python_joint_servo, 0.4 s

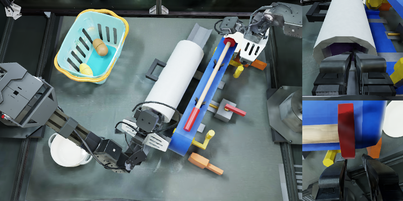R joints -40 -15 41 -1 62 -14, 169 -287 101, 0 0 -100, 89 -45 0, 26. L joints -27 35 12 73 73 -135, -23 -2 71, 79 -44 -42, -47 -88 4, 0. Camera -280 9 855, 36 2 -93, 2 -100 -1
right.servo_j([-0.707, -0.254, 0.722, -0.024, 1.084, -0.247])
right.gripper.move(0.026)
left.servo_j([-0.466, 0.611, 0.204, 1.280, 1.272, -2.354])
left.gripper.move(0.000)

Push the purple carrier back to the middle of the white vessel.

left.servo_j([-0.413, 0.640, 0.216, 1.316, 1.258, -2.358])
